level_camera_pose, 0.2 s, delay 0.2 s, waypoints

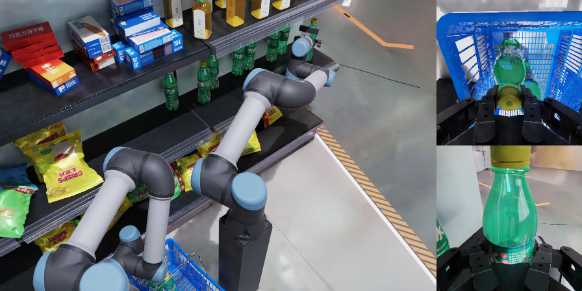R 473 1021 1624, 37 38 85, 91 0 -40, 55. L -299 1573 620, 20 96 -19, 70 -1 71, 28. Camera 1801, 0 75 66, 100 0 0
R618755656537538585591500460055 L425893405520596481570499571028

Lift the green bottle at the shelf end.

R618754656538537585591500459015 L425893404520596481570500571000
